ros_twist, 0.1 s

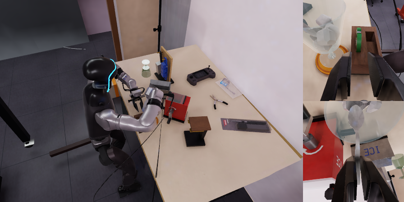R 294 -25 157, 33 32 -89, -62 79 6, 8. L 200 4 90, -1 -91 -42, -100 1 1, 22. Camera 29 -636 965, 23 60 -77, 93 -36 0

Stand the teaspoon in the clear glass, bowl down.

right_twist: {linear: {x: -0.009, y: 0.003, z: -0.019}, angular: {x: 0.02, y: 0.05, z: 0.03}}
right_gripper: {position: 0.000}
left_twist: {linear: {x: 0.000, y: 0.000, z: 0.000}, angular: {x: 0.00, y: 0.00, z: 0.00}}
left_gripper: {position: 0.022}
